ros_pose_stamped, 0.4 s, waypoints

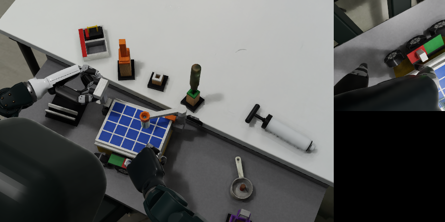R 329 9 39, 8 9 -99, 40 91 12, 78, tips -22 81 171, -23 177 186, -35 84 132, -58 91 125, -76 101 110. L 440 199 134, 14 -99 4, 99 14 3, 14, tips 35 87 176, 44 139 192, 45 88 133, 67 94 123, 84 103 107. Camera 14 -225 1214, 38 21 -90, 49 -87 0
right_pose: {position: {x: 0.3290, y: 0.0085, z: 0.0386}, orientation: {x: 0.209, y: 0.976, z: 0.055, w: 0.031}}
right_gripper: {position: 0.0776}
right_thumb: {thumb_x: -0.0224, thumb_y: 0.0810, thumb_z: 0.1712}
right_index: {index_x: -0.0227, index_y: 0.1769, index_z: 0.1855}
right_middle: {middle_x: -0.0351, middle_y: 0.0838, middle_z: 0.1323}
right_ring: {ring_x: -0.0578, ring_y: 0.0912, ring_z: 0.1248}
right_little: {little_x: -0.0759, little_y: 0.1006, little_z: 0.1101}
left_pose: {position: {x: 0.4401, y: 0.1989, z: 0.1344}, orientation: {x: 0.461, y: 0.517, z: -0.466, w: 0.550}}
left_gripper: {position: 0.0139}
left_thumb: {thumb_x: 0.0355, thumb_y: 0.0868, thumb_z: 0.1757}
left_index: {index_x: 0.0439, index_y: 0.1394, index_z: 0.1920}
left_middle: {middle_x: 0.0450, middle_y: 0.0876, middle_z: 0.1329}
left_ring: {ring_x: 0.0671, ring_y: 0.0942, ring_z: 0.1227}
left_little: {little_x: 0.0844, little_y: 0.1031, little_z: 0.1071}

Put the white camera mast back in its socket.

right_pose: {position: {x: 0.3289, y: 0.0085, z: 0.0386}, orientation: {x: 0.209, y: 0.976, z: 0.055, w: 0.030}}
right_gripper: {position: 0.0820}
right_thumb: {thumb_x: -0.0225, thumb_y: 0.0816, thumb_z: 0.1712}
right_index: {index_x: -0.0230, index_y: 0.1763, index_z: 0.1859}
left_pose: {position: {x: 0.4440, y: 0.1977, z: 0.1271}, orientation: {x: 0.441, y: 0.511, z: -0.481, w: 0.560}}
left_gripper: {position: 0.0000}
left_thumb: {thumb_x: 0.0355, thumb_y: 0.0867, thumb_z: 0.1757}
left_middle: {middle_x: 0.0449, middle_y: 0.0876, middle_z: 0.1328}
